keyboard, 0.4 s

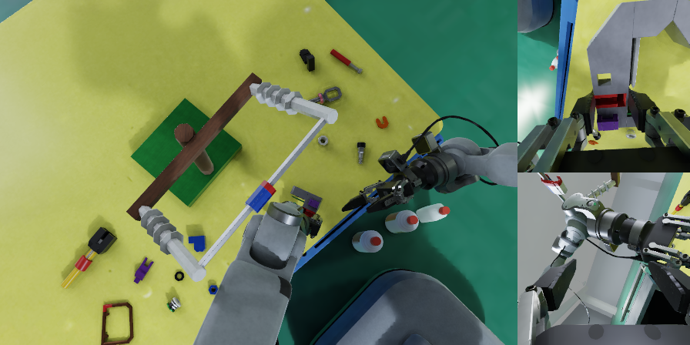R 190 756 72, -86 -26 -44, -34 93 12, 84. L 115 902 81, 32 91 26, -88 19 43, 34. Camera 957, 0 98 19, 100 0 0

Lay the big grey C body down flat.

L> d3 f7 w1 i1 e15 j6 x34
